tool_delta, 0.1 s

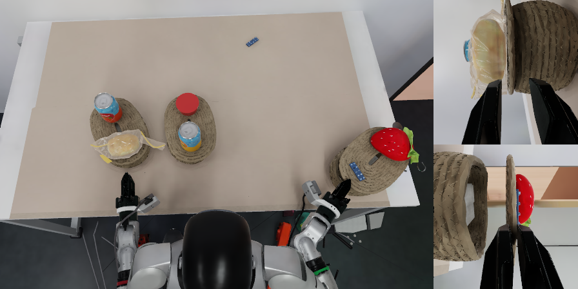R 370 821 212, 64 0 77, -1 -100 0, 6. L -252 863 238, -11 1 99, 0 100 -1, 24. Camera 949, 1 93 37, 100 -1 0

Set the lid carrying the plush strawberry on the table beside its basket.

R500500500500500500494 L500500500500500500499
